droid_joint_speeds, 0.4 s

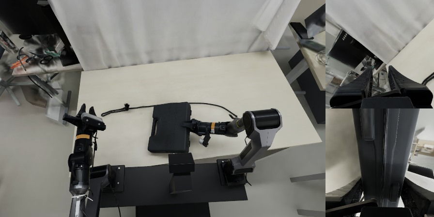R joints -1 104 -17 -73 -64 -87, 218 -100 110, 27 87 -41, 3 42 91, 58. L joints 8 29 -20 -3 5 53, 239 331 321, 98 13 -16, -3 -67 -74, 28. Camera -102 25 956, 45 -1 -89, -5 -100 -1

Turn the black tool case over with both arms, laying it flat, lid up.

[-0.02, 0.20, 0.05, 0.11, 0.01, -0.27, 0.02, 0.00, 0.01, 0.00, 0.00, -0.02, -0.02, 0.72]
